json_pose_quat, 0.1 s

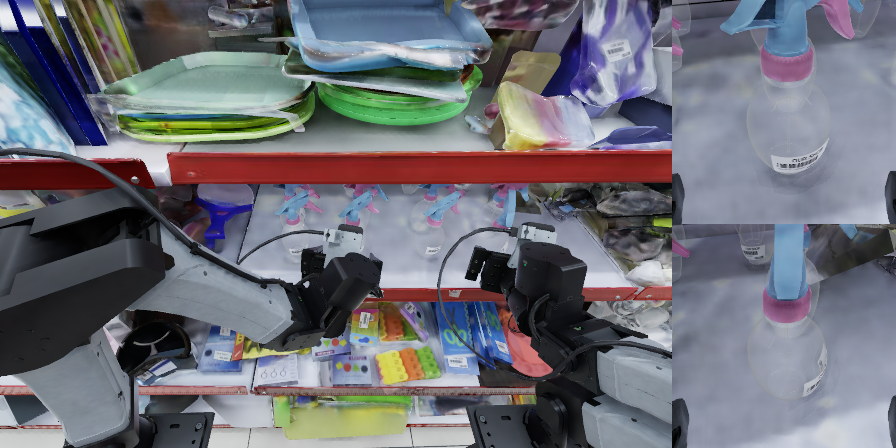R 272 -324 94, 89 -26 -37, -28 -96 1, 98. L 290 -15 83, 92 -19 -34, -21 -98 -2, 98. Camera -78 11 546, 70 -1 -71, -2 -100 0
{"right": {"position": [0.272, -0.324, 0.094], "rotation": [0.085, 0.819, -0.113, 0.557], "gripper": 0.098}, "left": {"position": [0.290, -0.015, 0.083], "rotation": [0.052, 0.814, -0.091, 0.571], "gripper": 0.098}}

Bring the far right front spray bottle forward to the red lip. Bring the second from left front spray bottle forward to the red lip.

{"left": {"position": [0.292, -0.018, 0.085], "rotation": [0.051, 0.813, -0.088, 0.574]}}
